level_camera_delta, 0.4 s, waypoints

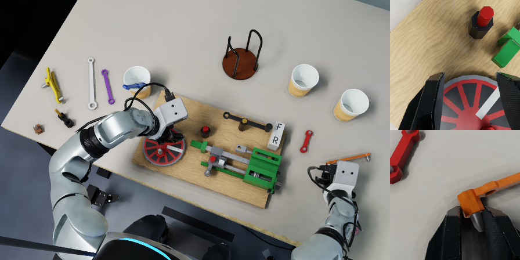R 354 934 217, 13 59 80, 99 1 -17, 17. L -42 859 302, 55 81 20, 38 -3 -92, 43. Camera 944, 0 94 33, 100 0 0

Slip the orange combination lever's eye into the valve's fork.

R500499502500500499483 L400494530496438504501
